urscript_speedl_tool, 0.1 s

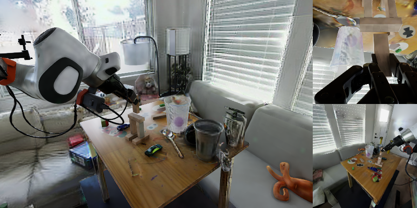R -99 242 617, 48 71 51, -73 0 68, 25. Camera 416, -1 39 92, 100 4 0

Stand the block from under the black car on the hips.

speedl(in_tool([0.000, 0.000, 0.000, 0.00, 0.00, 0.00]), a=5)
rq_move(255)
